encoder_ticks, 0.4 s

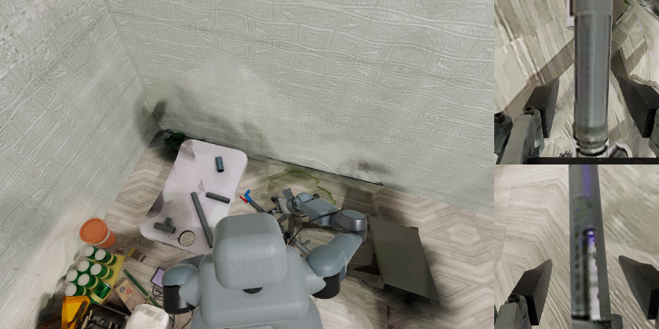R joints -22 53 -55 57 79 -26 -29, 446 -112 -215, 10 66 -74, 41 -71 -57, 61. L joints 45 -84 51 -82 -115 -33 -42, 296 -230 -174, 41 -41 -82, 59 -57 58, 54. Camera -124 7 1359, 50 -3 -86, -10 -99 -2
1795,2650,1426,2693,2952,1753,1718,61,2557,1087,2632,1115,740,1678,1566,54

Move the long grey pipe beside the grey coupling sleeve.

1804,2605,1427,2744,2952,1743,1725,62,2545,1148,2606,983,782,1714,1454,54
